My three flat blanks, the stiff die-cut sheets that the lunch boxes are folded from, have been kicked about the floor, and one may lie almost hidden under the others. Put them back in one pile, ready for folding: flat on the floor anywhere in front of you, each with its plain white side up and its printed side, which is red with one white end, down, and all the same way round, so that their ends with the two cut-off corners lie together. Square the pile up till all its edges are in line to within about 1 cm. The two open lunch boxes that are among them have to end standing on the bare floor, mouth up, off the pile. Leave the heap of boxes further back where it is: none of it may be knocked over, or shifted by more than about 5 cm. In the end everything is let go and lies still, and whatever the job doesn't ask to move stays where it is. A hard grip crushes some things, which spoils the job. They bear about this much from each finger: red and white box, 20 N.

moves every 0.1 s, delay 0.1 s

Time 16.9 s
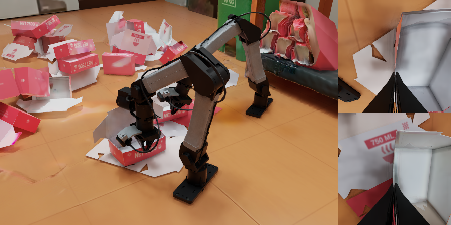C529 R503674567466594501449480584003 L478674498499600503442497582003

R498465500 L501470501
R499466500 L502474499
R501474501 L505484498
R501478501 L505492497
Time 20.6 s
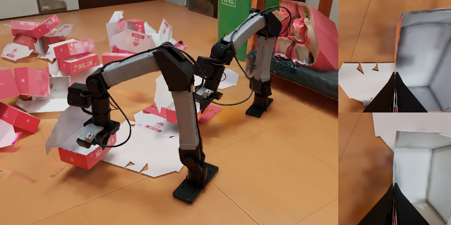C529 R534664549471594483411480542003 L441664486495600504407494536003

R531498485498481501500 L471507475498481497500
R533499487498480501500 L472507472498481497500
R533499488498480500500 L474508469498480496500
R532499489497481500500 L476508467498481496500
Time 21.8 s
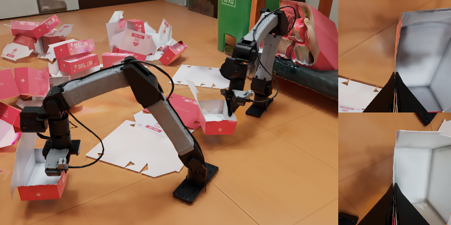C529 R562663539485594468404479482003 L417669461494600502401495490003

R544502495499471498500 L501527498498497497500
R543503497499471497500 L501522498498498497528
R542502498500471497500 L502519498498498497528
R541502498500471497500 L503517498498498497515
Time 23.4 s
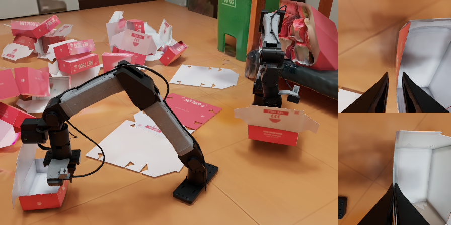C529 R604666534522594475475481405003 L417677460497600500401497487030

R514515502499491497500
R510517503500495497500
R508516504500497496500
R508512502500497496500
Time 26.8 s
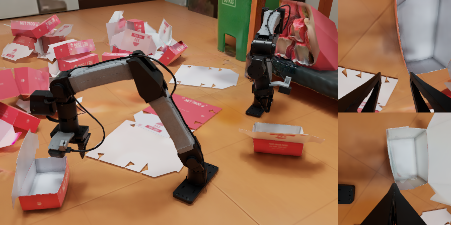C529 R592658538522594473459484410000 L423662476499600500402499519060

R453498497502527501500 L516500534498528501500
R449498497502528502500 L516499533498528502500
R447498499501528503500 L516499531498528503500
R446498500501527503500 L515499529498527503500
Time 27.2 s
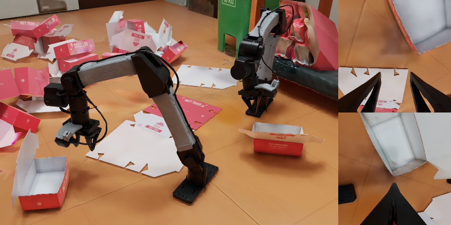C529 R579660539517595472436489424000 L430662488500600500411500546060

R460497500501520503500 L510499519498520503500
R460496500501520503500 L510500518498519503500
R456496502501521503500 L511500519498520503500
R460496502501518503500 L510500516498517503500
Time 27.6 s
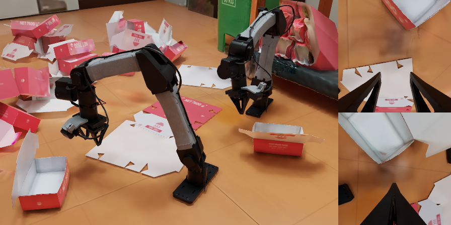C529 R568661540512595471422491439000 L434662495500600499422501563060

R456497506501520503500 L511499520499519503500
R455497507501520503500 L512499519499520503500
R459497507501518503500 L511500516499517503500
R455498510501520503500 L512500518499518503500
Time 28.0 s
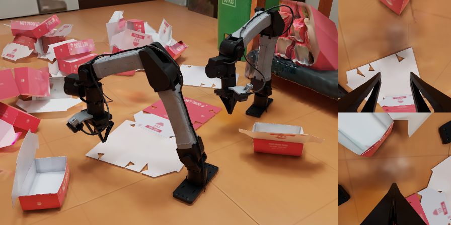C529 R556662542507595471411493455000 L439662502499600498436501577060

R454498511501520503500 L512500518498519503500
R455497511501519503500 L511500516498518503500
R453497513502519502500 L512500517499519503500
R453497515502520502500 L513500516499519503500
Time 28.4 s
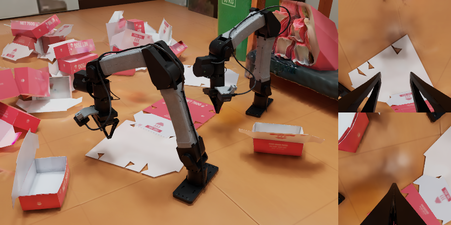C529 R545663546503596471405494471000 L443663509499600497451502587060

R453497516502519502500 L512499516499518503500
R454498520502520502500 L513499517499519503500
R454498521502519502500 L513500516499519503500
R453498523502520502500 L513500515499519503500
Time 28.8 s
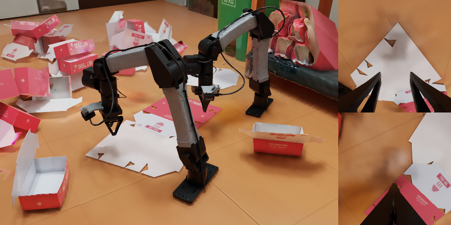C529 R532663551499596472401496489000 L448663514498600497468502595060

R453498525503520502500 L513500515499519503500
R454498526503519502500 L512500515499518503500
R455498528503519502500 L513500515499518503500
R467498522502515502500 L509500510500513502500
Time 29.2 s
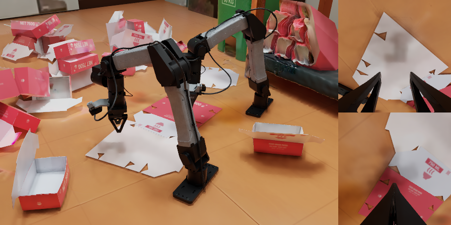C529 R519664558493596474400495507000 L453663520497600496486504599060

R469499524503514501500 L509500509500514502500
R467499526503515500500 L509500510500514503500
R459499530503517501500 L513500513500517503500
R468499528502515501500 L511500512500514503500
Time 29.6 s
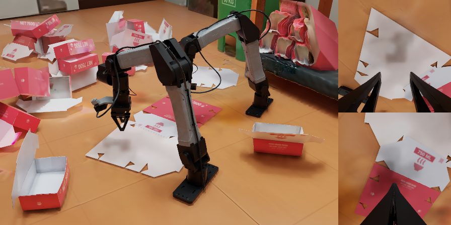C529 R509665564491597476402496521000 L457663523497600496500504600060

R470499530503515501500 L510500511500514503500
R469498531502515500500 L509500510500514503500
R463498535503516500500 L512500512500516503500
R471500530503514500500 L510500511500514502500
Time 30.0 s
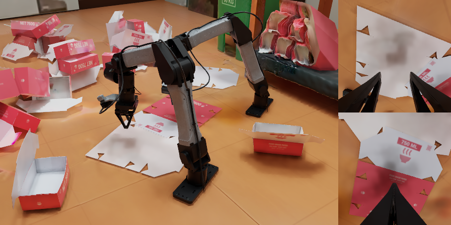C529 R500665572488597477406496534000 L461663527496600495514505599060

R474500532503514500500 L510500511500514502500
R475500533503514499500 L510500510500515502500
R469499538502515499500 L513500513500517503500
R475500533502513500500 L511500510500514503500
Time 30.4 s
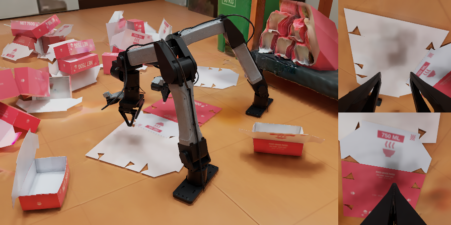C529 R491665580486597480411496545000 L465663531496600495528506596060

R478501536503514499500 L511501510500514502500
R479501536503514498500 L511501510500514502500
R472500540503515499500 L513501512500516502500
R479501534503512499500 L511501510500513502500
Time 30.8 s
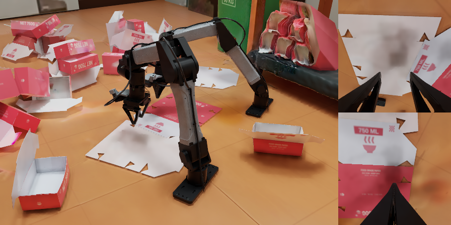C529 R483666590484597482417496555000 L469663534495600495541506591060

R482505538503513498500 L513501511500516502500
R483507538502513496500 L515501513500518503500
R482507534502512497500 L514501513500517502500
R489513527502510496500 L518502515500520502500
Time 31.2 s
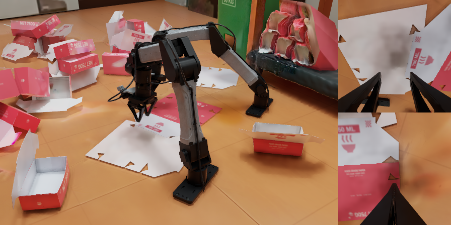C529 R476667600482597484423497564000 L475663538494600495556507583060

R498517520502507495500 L519502517500522502500
R500513513502505496500 L524502519500526502500
R499509510503504497500 L527502521499528502500
R498503508503503499500 L526503521499528502500
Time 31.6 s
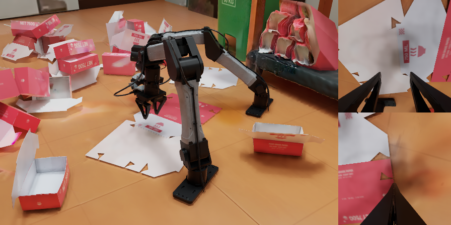C529 R476672603487598484426501568000 L483663543493600496574508567060

R497500508503503500500 L525503521499528502500
R497499508503502500500 L525504521499527502500
R497499508502502501500 L526505521499527502500
R497500508502502501500 L528506520498528502500
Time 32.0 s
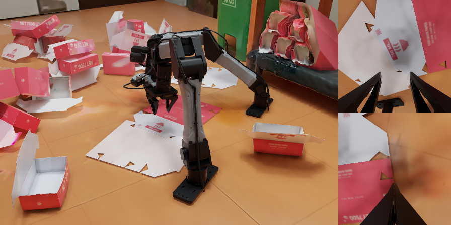C529 R476672603487598485427501568000 L493663549491600497590509544060

R498501508502502500500 L528506520498528502500
R499501506 L529506520498528502500
R498501504 L530506518498528502500
R499501503 L531505517498528502500
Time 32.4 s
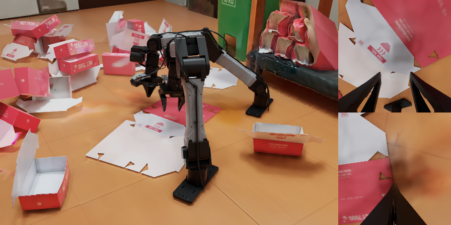C529 R476672604487598486427500568000 L503663554489599499598511516060

R499500502 L532505516498528502500
L533505516497527502500
L533506514497527502500
L534507513497527502500
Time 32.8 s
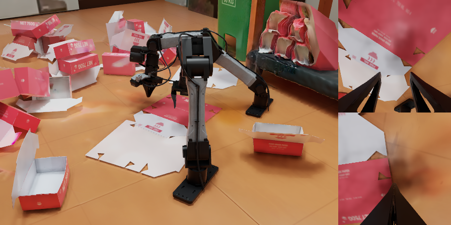C529 R475672604486598487427499569000 L515663559488599501598512488060

L533507511497526502500
L523506509497520502500
L520507508498517501500
L517508506498515501500
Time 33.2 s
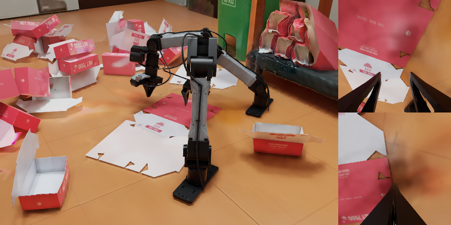C529 R475672605487598487427499569000 L525664562487599502593513465060

L517508506498514501500
L515508506498511501500
L511510505499508501500
L506513504499506501500
